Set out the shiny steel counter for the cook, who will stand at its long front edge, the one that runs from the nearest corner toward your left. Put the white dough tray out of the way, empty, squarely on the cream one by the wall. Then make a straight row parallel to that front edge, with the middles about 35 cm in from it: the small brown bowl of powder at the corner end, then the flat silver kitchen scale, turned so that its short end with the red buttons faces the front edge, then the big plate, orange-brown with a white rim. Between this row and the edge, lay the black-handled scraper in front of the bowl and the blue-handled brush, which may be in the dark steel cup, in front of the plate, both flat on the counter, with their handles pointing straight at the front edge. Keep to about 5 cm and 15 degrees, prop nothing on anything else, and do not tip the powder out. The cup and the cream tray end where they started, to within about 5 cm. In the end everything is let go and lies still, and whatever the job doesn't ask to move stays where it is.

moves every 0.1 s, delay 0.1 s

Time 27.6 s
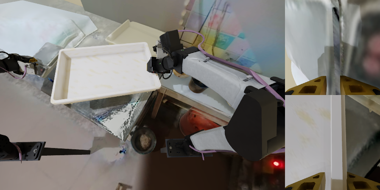C563 R513618349461578548592535518019 L352627366525562574480578441014

R520490537501516499490
R520490536502516499490
R521490536502517498490
R521489535502517498490
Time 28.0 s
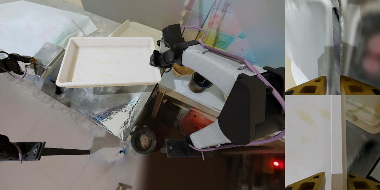C563 R517617357467579552593535507019 L352627366525562574480578441014

R521489536502517498490
R522488537502517498490
R523487537502517498490
R523487537503517498490
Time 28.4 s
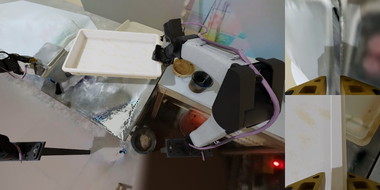C563 R521617365473580554594534496019 L352627366525562574480578441014

R524487537503517497490
R524487536503517497490
R524486537504517497490
R525486537504518497490
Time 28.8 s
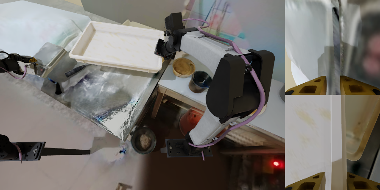C563 R525617374479580556593534485019 L352627366525562574480578441014

R525484537504518497490
R526483538505518497490
R527483538505518496490
R527483537505518496490
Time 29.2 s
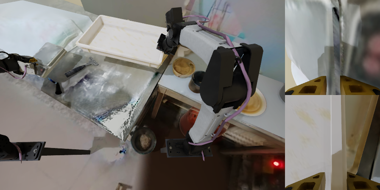C563 R529617382486581556591533474019 L352627366525562574480578441014

R528482537505518496490
R528482536505519496490
R524482528506515495490
R524482526506515495490
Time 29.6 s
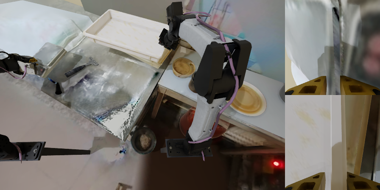C563 R533617390492582556587533464019 L352627366525562574480578441014

R523482524506514495490
R522481526506513495490
R522481526507513495490
R523480524508513495490
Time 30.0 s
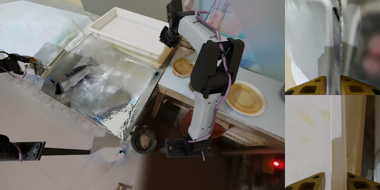C563 R536617394496583555585532458019 L352627366525562574480578441014

R522479522508512494490
R522479521508511494490
R521478521508511494490
R521479522508511494490
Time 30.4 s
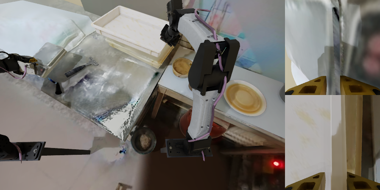C563 R537617397499584555583531453019 L352627366525562574480578441014

R520479520508510494490
R519479517509510494490
R519479514509509494490
R518479513509508494490
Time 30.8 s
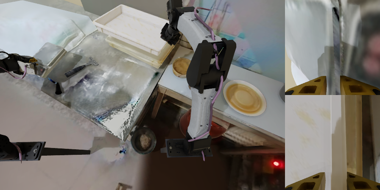C563 R538617399500584554581531451019 L352627366525562574480578441014

R517479514509507494490
R518479514509507494490
R517479513509507494490
R515481512508506495490
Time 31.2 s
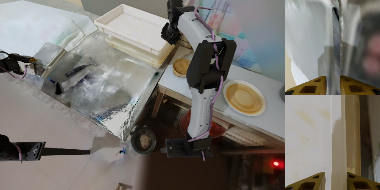C563 R539616399503583555581531450019 L352627366525562574480578441014

R511486510506505496490
R506491507505503497490
R501495505503502499490
R498499503
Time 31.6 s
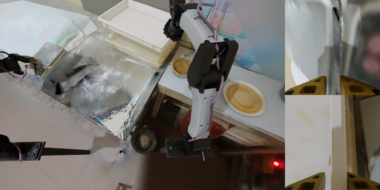C563 R543612402509580559580530448019 L352627366525562574480578441014

R497500502
R497500502
R497500502
R498510502 L513500500
R500519502 L526500500
R501526502 L538500500
R501529499 L548496502
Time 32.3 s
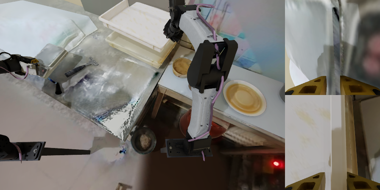C563 R543614402509580560579530447019 L355628365525564573479577439014

R501523498 L545490504503499499490
R501517500 L540486506505497500490
R501511503505499500490 L536484508506495500490
R501509504506499500490 L537484508506495500490
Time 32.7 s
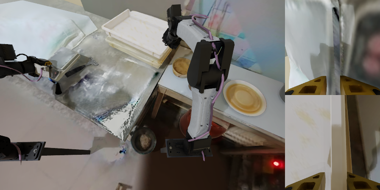C563 R544625401510582556579527446019 L372631364528566569476575438014

R501505504506499500490 L539484507506495499490
R501501503505499500490 L540485508506495499490
R501498503505499500490 L539485510506494499490
R501499503504499500490 L539484512506494499490
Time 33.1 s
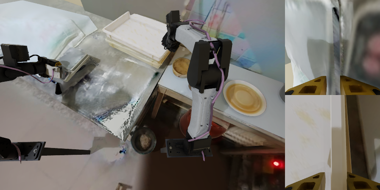C563 R544630401510581557579528446019 L386631362529567569475575438014

R501501502504499500490 L540484515506493499490
R502503500 L540481517507493499490
R502506499 L541479517508493499490
R502507498 L541479516508493498490
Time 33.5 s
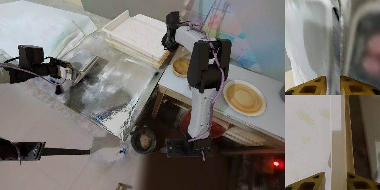C563 R543630402509580559579530447019 L400632361529567568474574438014

R502507498 L540480515507493498490
R502507499 L541482515506493498490
R502507500 L541482514506493499490
R501507500 L541482513506493499490
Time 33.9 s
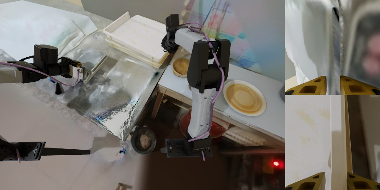C563 R543633402509580559579530447019 L415631362530566569474575439014

R501506499 L541483511505493499490
R502506498 L541484511505493499490
R501505498 L539484511505493499490
R502505497 L538486511505492499490
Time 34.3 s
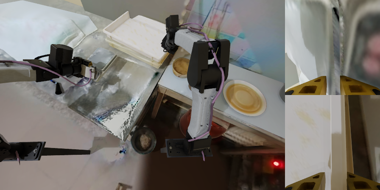C563 R543633402509579560579531447019 L430630362531566568474575440014

R502505497 L537488510505492499490
R503505497499499499540 L532492511505492500490
R503504495498499499540 L527494510506492500490
R506508490495498496540 L522497510506492500490
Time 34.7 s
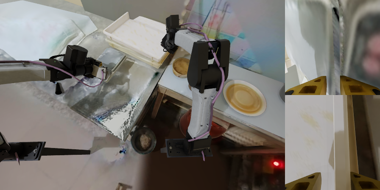C563 R542630405506575566577538449042 L443632363532566568474575439014

R512524477486498490514 L520498510506492500490
R513532472482498488508 L521498511506493499490
R514536469480498486500 L522496511507493499490
R514537468479498486500 L517490510507493498490
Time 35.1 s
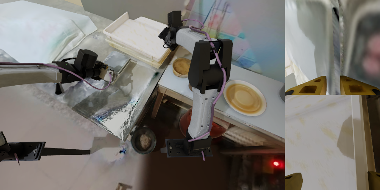C563 R542625409504569572575546452070 L450638362531567567473574438014

R514537468479498486500 L516488511507493498490
R514537468479498486500 L514487511508493498490
R514538468479498486500 L514486513508493498490
R514538468479498487500 L512487511508493498490
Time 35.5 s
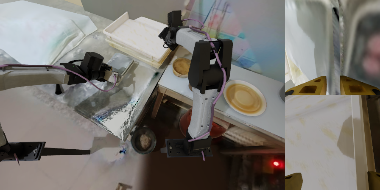C563 R542625409504569572575545452070 L454641362531567567473574438014

R513539468479498487500 L511487511507493498490
R511539467479498489500 L510485510507493498490
R509538468480498491500 L511484511508493498490
R507537470481498494500 L510485510508493499490
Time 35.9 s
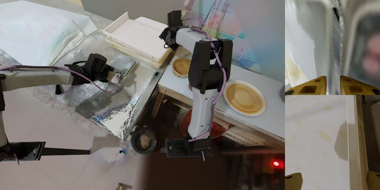C563 R544625408509570571578539452070 L457643362531567567473574438014

R505534472482499496500 L510486510508493499490
R503530475484499498500 L508486510507493499490
R502525480487500499500 L505485510507493499490
R502520484490500499500 L503482510507493499490
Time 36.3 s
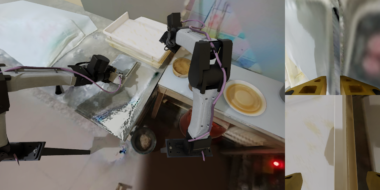C563 R545629405511575565580532450070 L460644362531567567473574438014

R501515488492500500500 L502481510507493499490
R500511493495500500500 L502481510507493499490
R500506497 L502482510507494499490
R499504500 L501484509507494499490
